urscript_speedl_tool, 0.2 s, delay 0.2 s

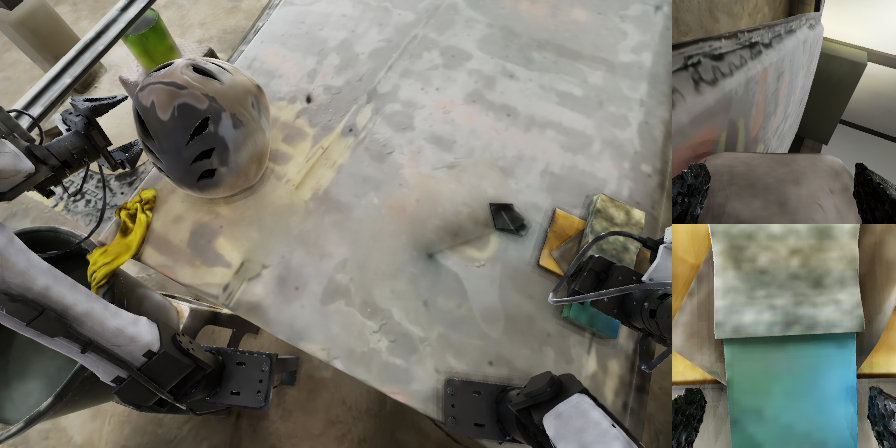R 372 522 87, 12 93 36, 87 8 -49, 93. L -407 477 406, 55 29 79, -2 -93 36, 83. Camera 552, -6 93 37, 100 6 0

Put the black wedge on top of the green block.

speedl(in_tool([0.047, -0.112, 0.015, 0.12, -0.26, -0.54]), a=5) # right
rq_move(0) # right
speedl(in_tool([0.000, 0.000, 0.000, 0.00, 0.00, 0.00]), a=5) # left
rq_move(31) # left
